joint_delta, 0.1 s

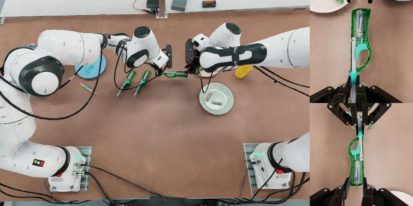R joints 12 19 26 -126 22 156 -71, 467 -127 135, 2 38 -92, 100 -5 0, 30. L joints -13 41 -33 -102 18 145 38, 480 19 89, -1 -24 -97, -100 2 0, 12. Camera -40 44 1050, 33 1 -95, -2 -100 -2

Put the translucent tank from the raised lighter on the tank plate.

R498492501496501497500501 L501498501496500501499488
